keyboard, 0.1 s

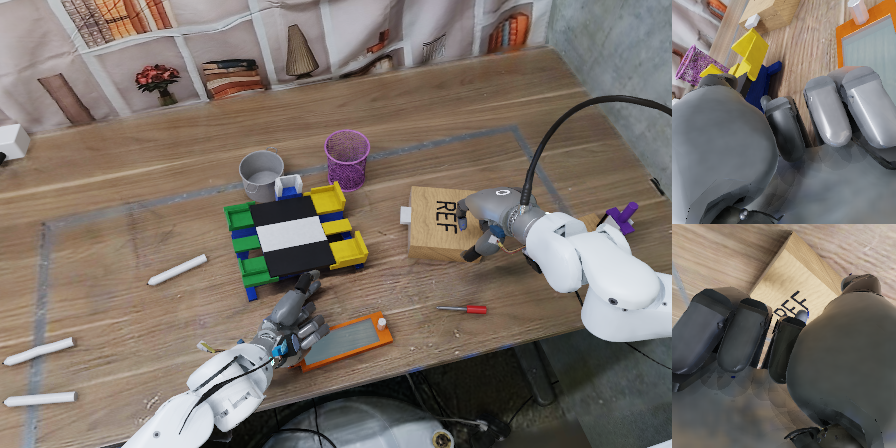R 224 765 473, -10 100 0, -8 -1 -100, 45, tips -38 -143 229, -34 -196 230, -10 -145 131, 11 -149 125, 27 -153 115. L -34 808 419, 63 -5 78, 2 100 5, 34, tips -30 143 236, -29 185 235, -4 146 139, 19 148 135, 33 153 123. Camera 875, 0 83 55, 100 0 0

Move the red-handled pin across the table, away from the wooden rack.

R> d5 f7 s9 i1 l4 x1 L> z2
